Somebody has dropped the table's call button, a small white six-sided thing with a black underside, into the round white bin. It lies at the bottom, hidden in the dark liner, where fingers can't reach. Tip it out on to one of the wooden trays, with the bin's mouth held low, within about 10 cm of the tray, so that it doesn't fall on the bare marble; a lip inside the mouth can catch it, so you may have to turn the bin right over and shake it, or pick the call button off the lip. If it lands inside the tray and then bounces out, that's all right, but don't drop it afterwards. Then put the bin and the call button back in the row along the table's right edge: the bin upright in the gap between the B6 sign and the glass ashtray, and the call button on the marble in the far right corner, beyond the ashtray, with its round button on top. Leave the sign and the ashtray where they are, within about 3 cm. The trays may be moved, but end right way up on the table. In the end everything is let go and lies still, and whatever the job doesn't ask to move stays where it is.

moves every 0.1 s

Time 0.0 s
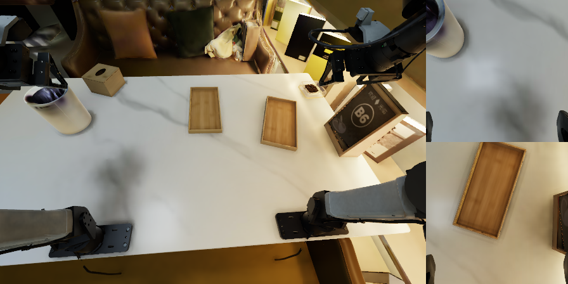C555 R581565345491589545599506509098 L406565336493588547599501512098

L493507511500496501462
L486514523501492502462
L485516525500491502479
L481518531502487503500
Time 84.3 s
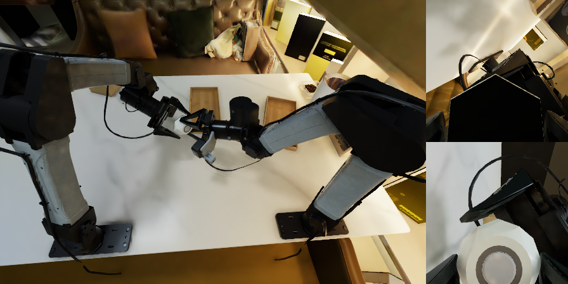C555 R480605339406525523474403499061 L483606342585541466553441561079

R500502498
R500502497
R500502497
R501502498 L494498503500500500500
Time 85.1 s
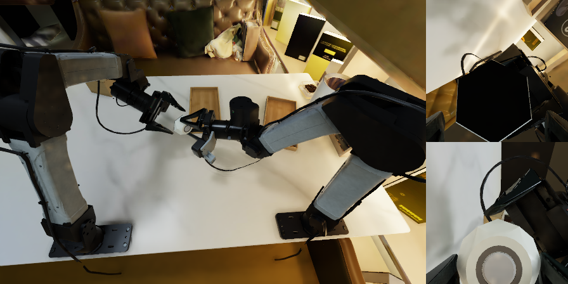C555 R481605339406525524474403500061 L476602345585542469552439560079

R519498504495504500490 L463480495502495502500
R519499502494504500490 L470480491502495502500
R518497511493507500490 L471475486505494502500
R516496520492510500490 L470473484506493503500
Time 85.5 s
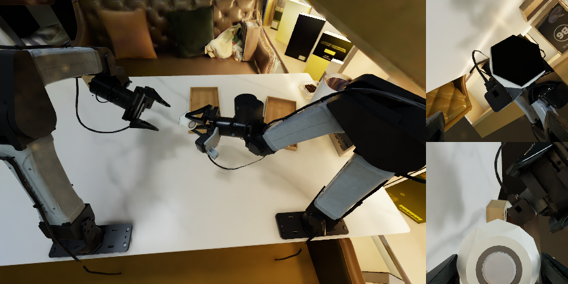C555 R484605343407526528475403506061 L465597344586544476549438561079

R516499531490514500490 L474478486505494503500
R514499538489516500490 L479483489504495502500
R513502543488518500490 L489493494500497501500
R514512545486519499490 L495500498498497501500
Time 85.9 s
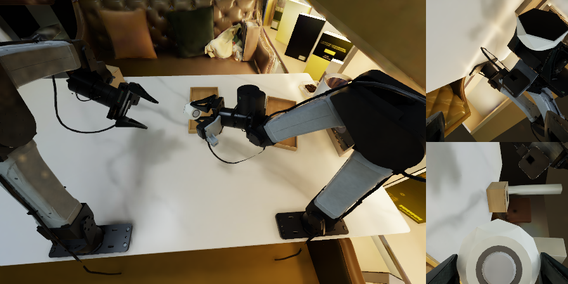C555 R487602354410526536479404517061 L459593342587547482547436561079

R516519545484520498490
R518519544483521498490
R520514546484522500490
R522511547485522501490
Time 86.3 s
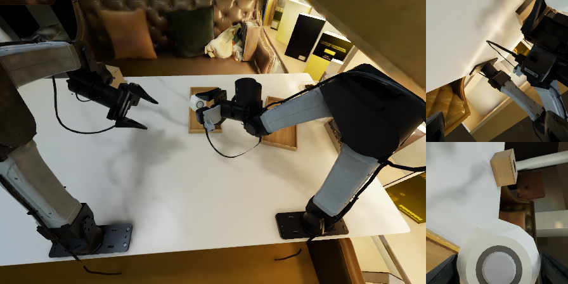C555 R490605367417531547485407534061 L459593342587547482547437562079

R521511539487519501490
R523512538487519501490 L499498501
R524511538487520501490 L499498501
R522510534489518501490 L500498501
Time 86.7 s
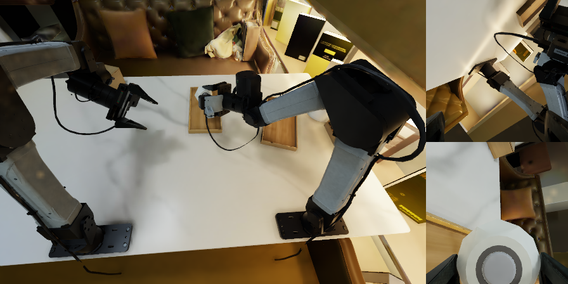C555 R495606379425534557494411546061 L458593342587547483546438564079

R525510536489520501490
R528511537488521502490
R525511533490519502490
R529511534490520502490
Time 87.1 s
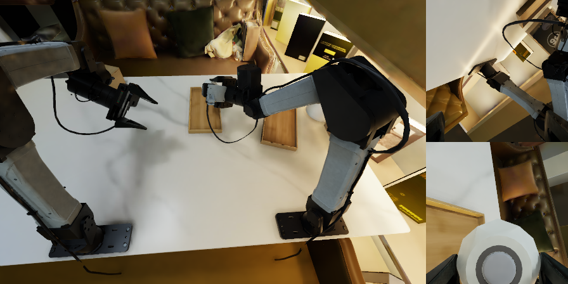C555 R500607389433537565505416553061 L458593342587547483546438564079

R531511535489520503490
R528510531491518502490
R532509532491520503490
R534510532490521503490
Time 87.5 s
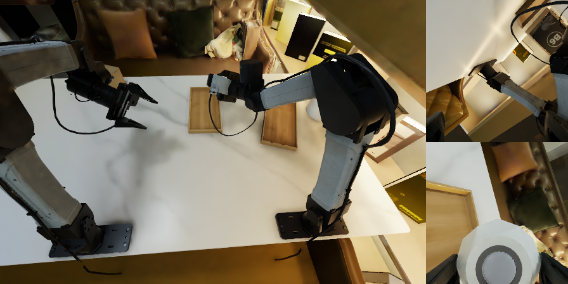C555 R507607399442539572518421558061 L458593342587547483546438563079

R531510528491519503490
R535510529491520503490
R538511529491521504490
R533510526492519503490
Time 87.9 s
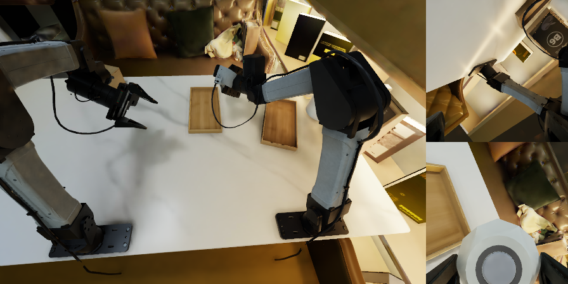C555 R515608408453542577532426559061 L458593342587547483546438563079

R537510526492520503490
R539510526492521504490
R536510523493519503490
R540510523493521504490
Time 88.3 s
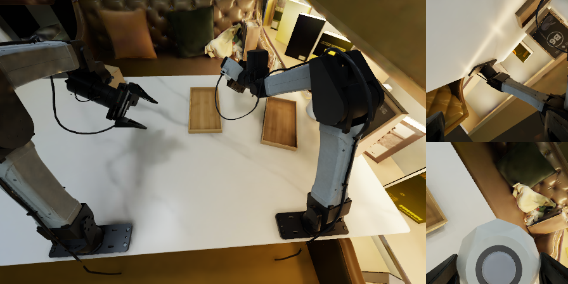C555 R523609416463544582546432557061 L458593342587547483546438563079

R543511523493522504490
R538510520494520504490
R542510520494521504490
R544510520494522504490
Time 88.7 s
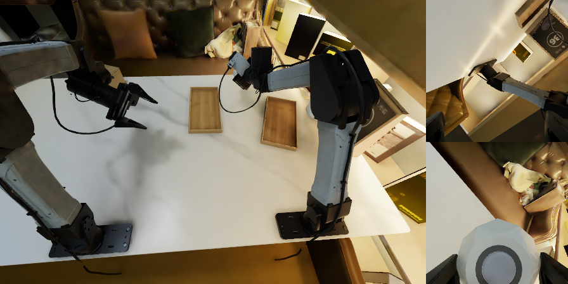C555 R533610423475546585559438551061 L458593342587547484546438563079

R540509517495520503490
R543509516495521504490
R546510515495522504490
R541509514495520504490
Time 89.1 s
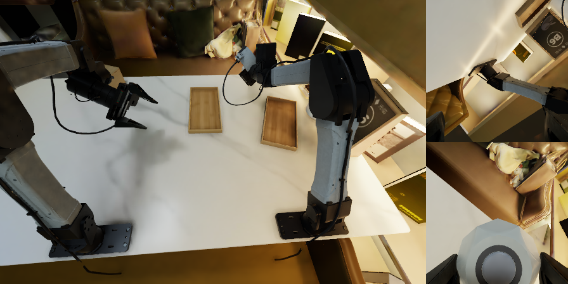C555 R543610429487547587571444542061 L458593342587547484546438563079

R546510513496521504490
R549510512496522504490
R543510509496520503490
R546509509496521503490
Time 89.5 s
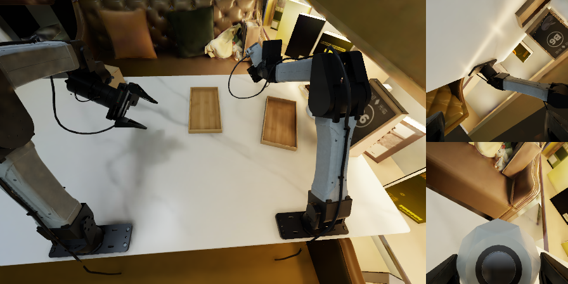C555 R554611434498549587581449530061 L458593342587547484546438563079

R548509508497523504490
R543509506497520503490
R548510504497522503490
R551510503497523504490
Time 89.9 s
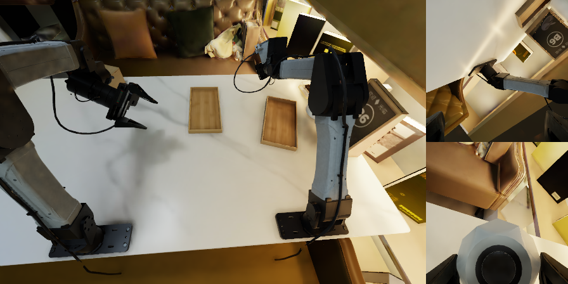C555 R565611437510549586588455515061 L458593342587547484546438563079

R545509503498521503490
R548509501498522503490
R551510499498523503490
R545509498498520502490
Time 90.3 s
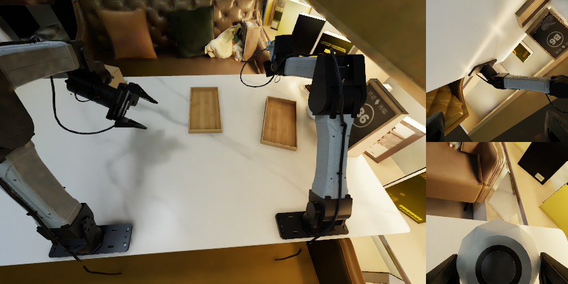C555 R577611440522550584592461499061 L458593342587547484546438563079

R549509496498522502490
R551509495499523502490
R545508495499521501490
R548511494498520501490
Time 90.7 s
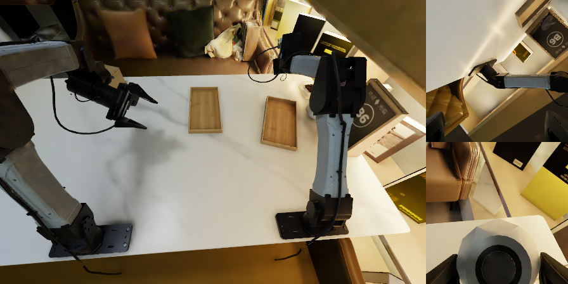C555 R589612441534549580592465482061 L458593342587547484546438563079

R550513495498520501490
R544513495498517501490
R545517498497515500490
R544521502497512500490
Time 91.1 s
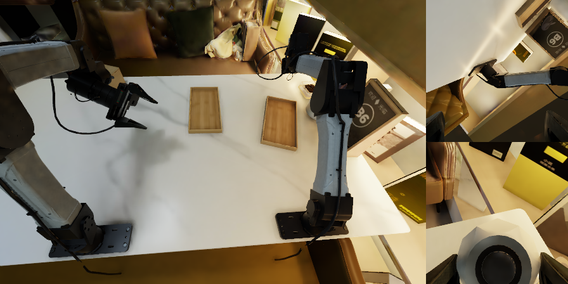C555 R601613443542549576590470470061 L458593342587547484546438563079

R537520503497509499490
R534522503495506499490
R528522504494502498490
R523518506495500498490
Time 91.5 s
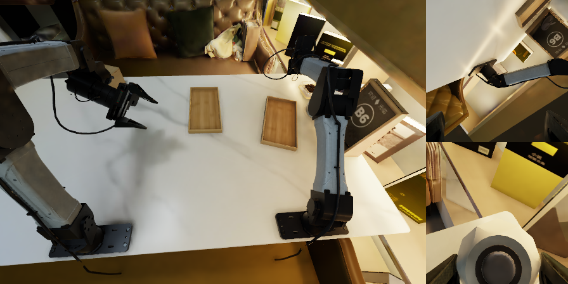C555 R611617447546549574589471464061 L458593342587547484546438563079

R514517502494499498490
R511517501494498498490
R510516501494498497490
R508513501494498497490
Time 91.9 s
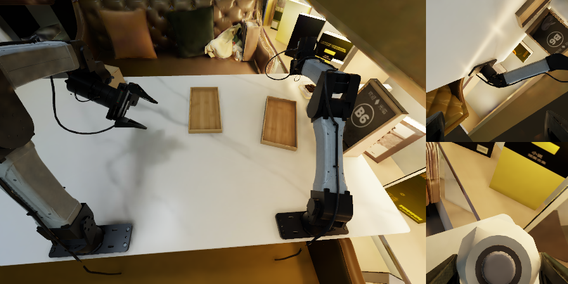C555 R614619449545550574589471465061 L458593342587547484546438563079

R508513498494499497490
R506512496494499497490
R504510496495500497490
R504510496495500498490
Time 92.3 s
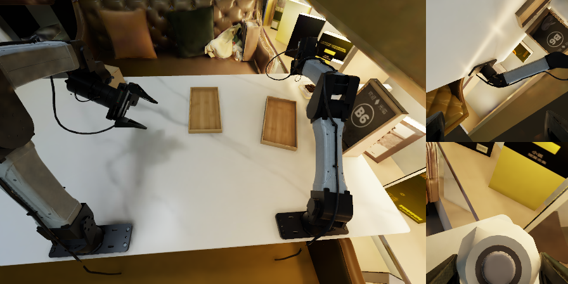C555 R614620449545550574589470466061 L458593342587547484546438563079

R503507497496500497490
R501505497496499497490
R500502498497499497490
R499499498498499497490
R498497498498499497490
R499497498498499497490
R500497498498499497490
R501497497498499497490
R502497497498500497490
R502497497498500497490
R502497497498500497490
R502497497498500497490
R502497497498500497490
R502497497498500497490
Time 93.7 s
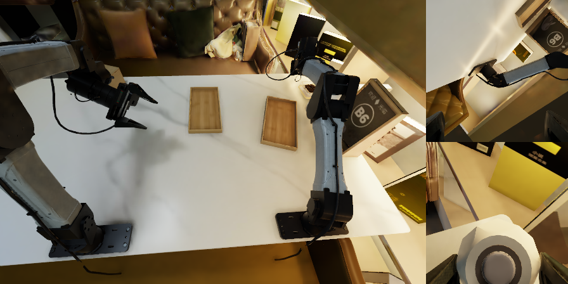C555 R614620449545550574589469466061 L458593342587547484546438563079

R502497497
R502497497
R502497497
R502497497
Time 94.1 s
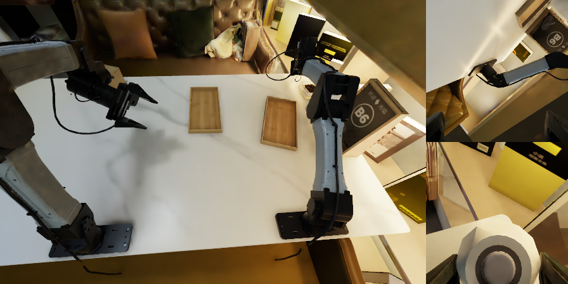C555 R614620449545550574589468467061 L458593342587547484546438563079

R502497497
R502496498
R502494499
R502492499
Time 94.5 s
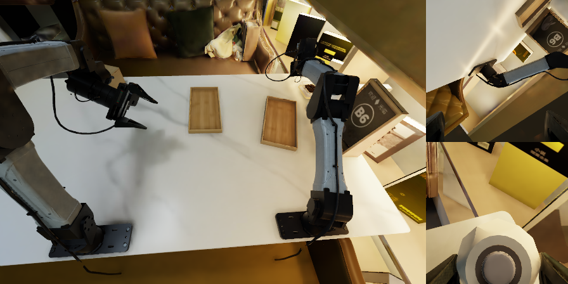C555 R614621448545551573589467468061 L458593342587547484546438563079

R502492499
R508500499
R514508500499501500490
R514517500498500500490
R512523502497499501490
R509525502497499502490
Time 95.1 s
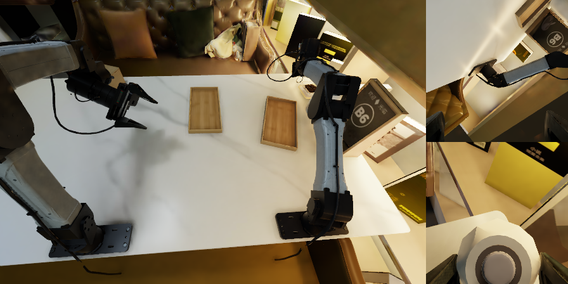C555 R617621448546551573588466467061 L458593342587547484546438563079

R505530504497498502490
R501534504496497502490
R499530504497497502490
R499529503497497502490
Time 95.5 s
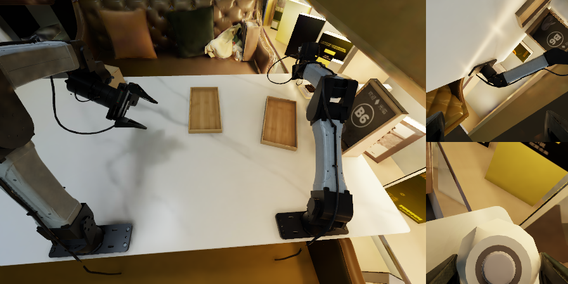C555 R618626449546552572589466468061 L458593342587547484546438563079

R499526503498497502490
R500524503499498502490
R500525502499498502490
R500526502
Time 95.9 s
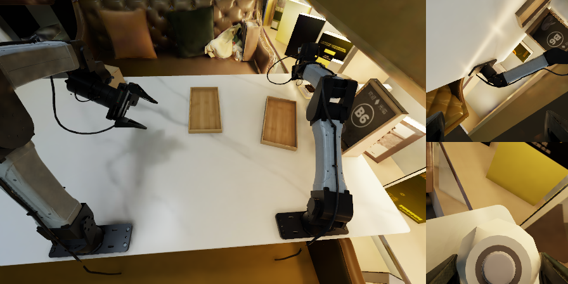C555 R618626449545552572589466469061 L458593342587547484546438563079

R500526502
R500526502
R496523503499497502490
R492520503499497502490
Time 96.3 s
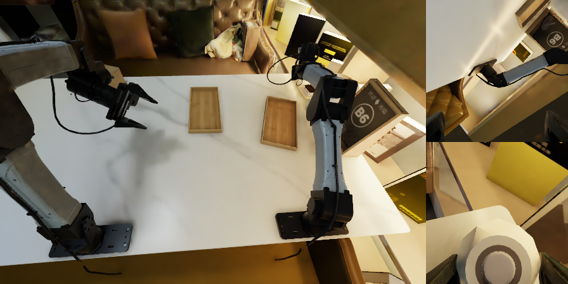C555 R618626449545552572589466469061 L458593342587547484546438563079

R492520503499497502490
R493519503499497502490
R496516503499498502490
R497516503499498502490
R496516503499498502490
R497516503499498502490
R497516503499498502490
R497516503499498502490
R496516503499498502490
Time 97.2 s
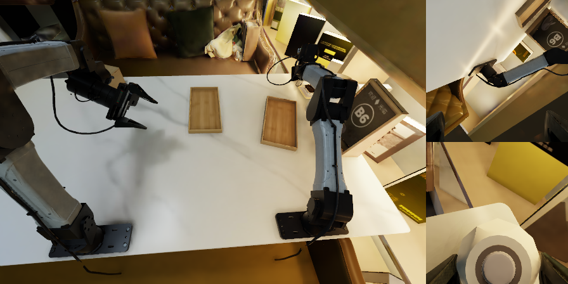C555 R618627449545553572589466469061 L458593342587547484546438563079

R496516503499498502490
R497514503
R498512503
R498511503
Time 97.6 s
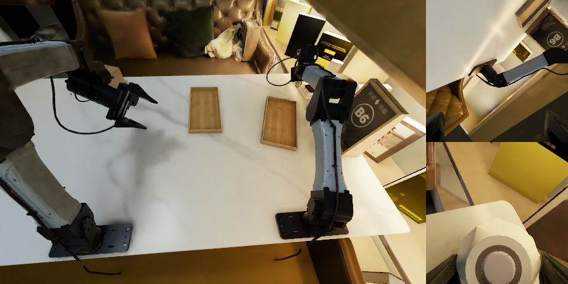C555 R618628449545553572589466470061 L458593342587547484546438563079

R498511502
R498511502
R498511502
R498511502
R498511502
R498511502
R498510502
R498507502
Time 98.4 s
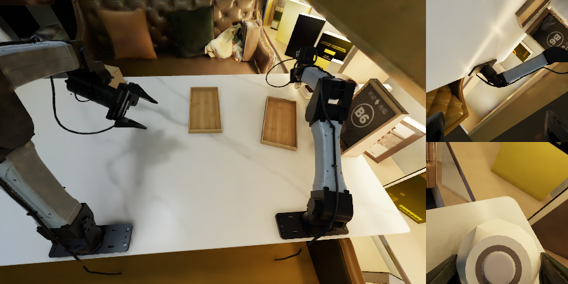C555 R618631449544554572590467471061 L458593342587547484546438563079

R499502502
R499502501
R500501501
hold
hold
R499502501
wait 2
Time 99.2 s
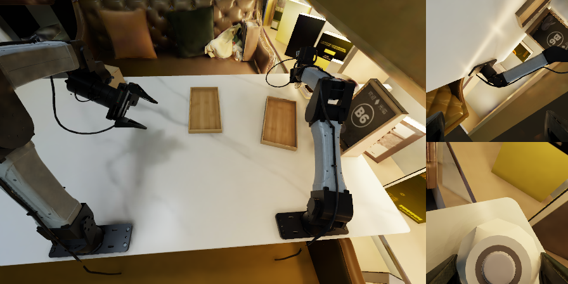C555 R618631449544554572590467471061 L458593342587547484546438563079

hold
R500502500500500501514
R500501500500500500514
R500501500500500500511
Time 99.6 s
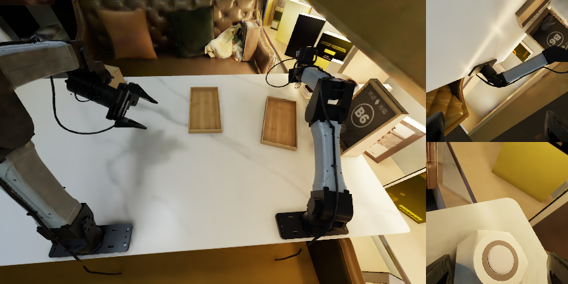C555 R617631449543554572590467471073 L458593342587547484546438563079

hold
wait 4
R501494500
R501486500
R501478500
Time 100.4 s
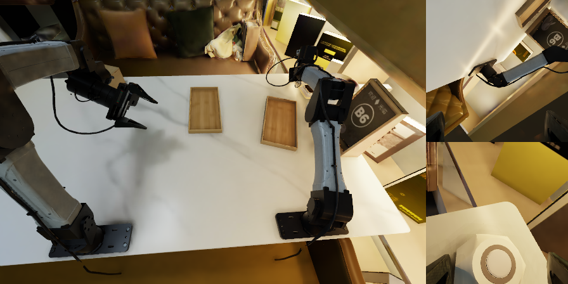C555 R618628450544553573590467470073 L458593342587547484546438563079

R500474498
R495475493
R489477488497500501500
R484468482499501501500
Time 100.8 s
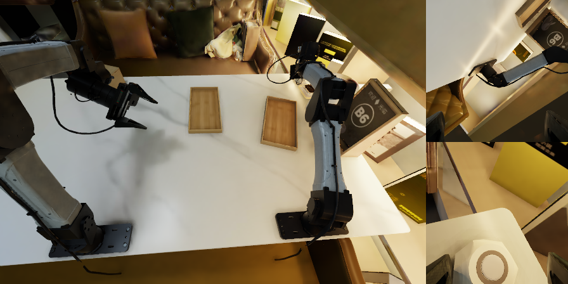C555 R617627449543555572590467471073 L458593342587547484546438563079

R479451479504502501500
R472429477509503500500
R479425488513503498500
R479426484513505498500
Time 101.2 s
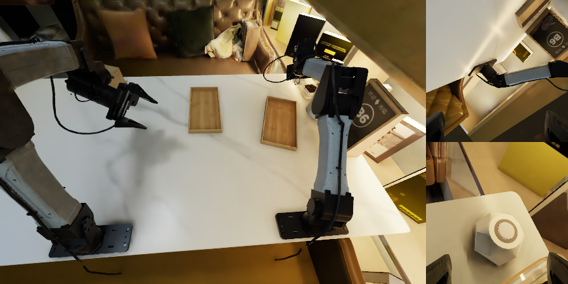C555 R609620442541556572591468473073 L458593342587547484546438563079

R483440482511505498500
R485455475506506498500
R488458480506505498500
R491458484507505498500
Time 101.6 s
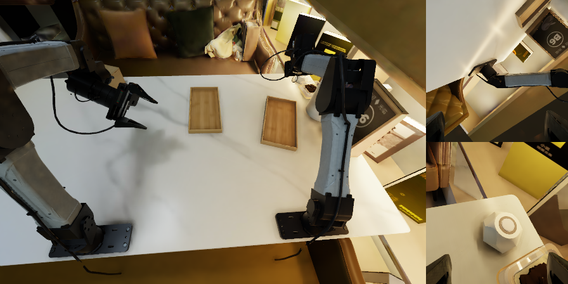C555 R603615438542555572591468472073 L458593342587547484546438563079

R494459485507505498500
R497461488507505499500
R499463491507504499500
R501465492506504498500
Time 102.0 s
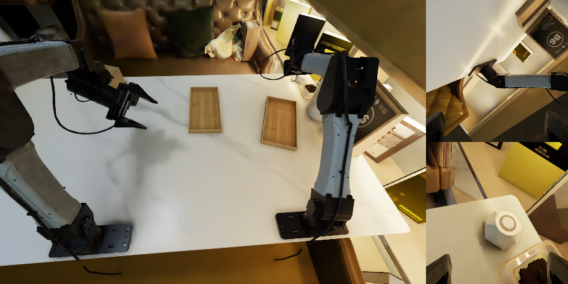C555 R602613436542555573590469471073 L458593342587547484546438563079

R501467492506504498500
R501472492504503498500
R500475492503503498500
R500477492503502498500
R500480492502501498500
R499483492501501498500
R499484493500500498500
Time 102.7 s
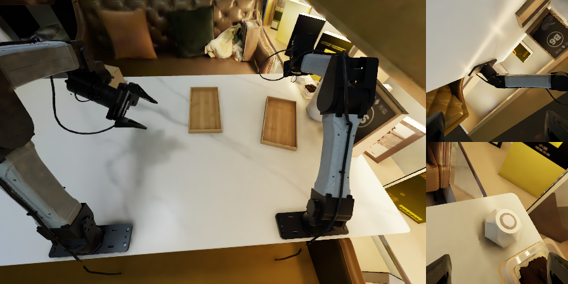C555 R602614436542555572590468471073 L458593342587547484546438563079

R499483494
R499483494
R499483494
R499483494
R499483494
R499484494
R499484494
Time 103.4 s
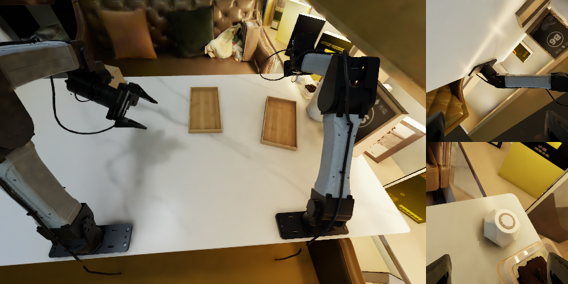C555 R602612436542555572590468472073 L458593342587547484546438563079

R499487495
R499492496
R499496496
R499496496
R499496496
R499496496
R500496496
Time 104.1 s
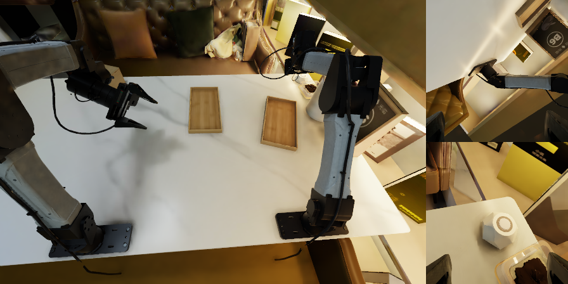C555 R602611435542554573590468472073 L458593342587547484546438563079

R500496496
R500496497
R500495497
R500495497
R500495497
R500495497
R500495497
R501496497
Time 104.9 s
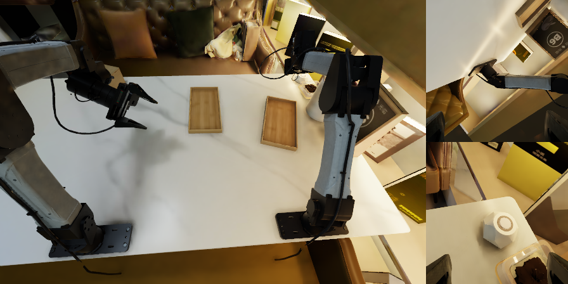C555 R601610435542554573590468472073 L458593342587547484546438563079

R501497497
R501498497
R501498498
R501497498
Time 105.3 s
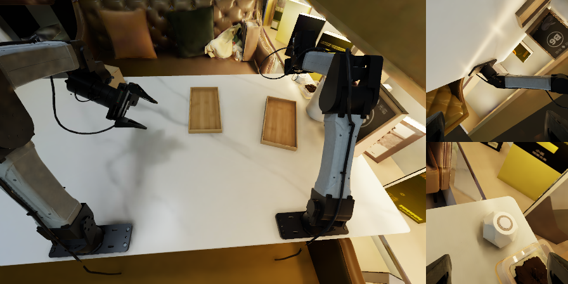C555 R601610435542554573590468472073 L458593342587547484546438563079

R501497498
R501497498
R501497498
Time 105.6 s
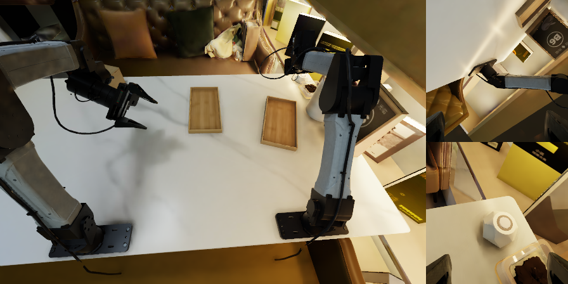C555 R601610435542554573590468472073 L458593342587547484546438563079

done
